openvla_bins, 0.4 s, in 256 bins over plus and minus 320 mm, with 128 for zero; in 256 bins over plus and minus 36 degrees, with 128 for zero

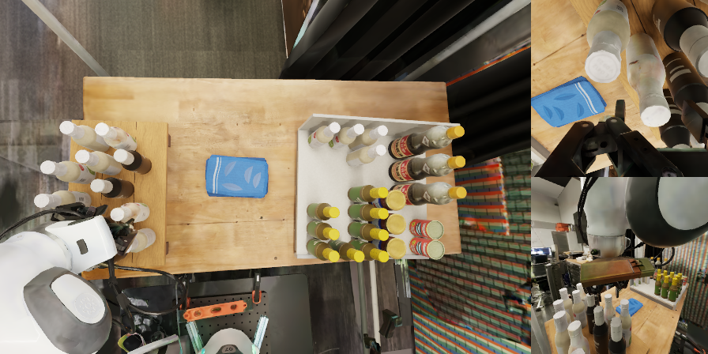R -303 82 602, 0 -13 99, -88 -47 -6, 52. Camera 912, 14 -9 -99

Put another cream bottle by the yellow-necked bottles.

127 129 134 128 128 128 149
